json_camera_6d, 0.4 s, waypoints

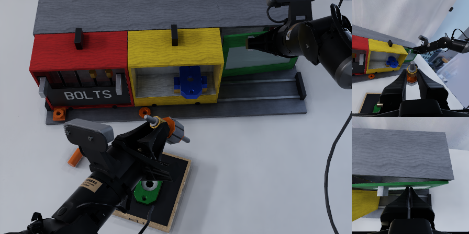R 212 -158 784, -6 -15 99, 100 -8 5, 0. L -28 18 580, 54 -63 56, 79 14 -60, 20. Camera 755, 0 -48 -88
{"right": {"position": [0.212, -0.158, 0.784], "rotation": [-0.073, -0.985, -0.156, 0.996, -0.081, 0.046], "gripper": 0.000}, "left": {"position": [-0.028, 0.018, 0.580], "rotation": [-0.298, -0.765, -0.571, 0.790, 0.139, -0.597], "gripper": 0.020}}

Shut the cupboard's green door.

{"right": {"position": [0.209, -0.165, 0.788], "rotation": [-0.045, -0.985, -0.164, 0.998, -0.050, 0.028], "gripper": 0.000}, "left": {"position": [-0.028, 0.018, 0.580], "rotation": [-0.297, -0.766, -0.570, 0.790, 0.139, -0.597], "gripper": 0.010}}
